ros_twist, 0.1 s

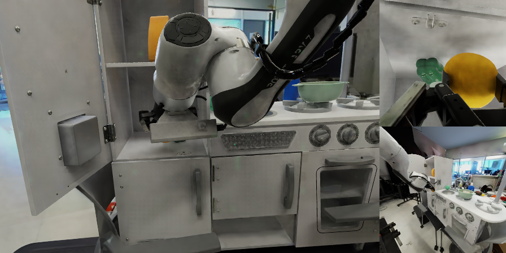R 852 266 63, 77 -3 -64, 5 100 1, 51. Camera 207 406 231, 92 -30 -24, -32 -95 -4

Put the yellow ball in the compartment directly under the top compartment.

twist: {linear: {x: 0.027, y: -0.002, z: -0.012}, angular: {x: 0.00, y: 0.00, z: 0.00}}
gripper: {position: 0.011}
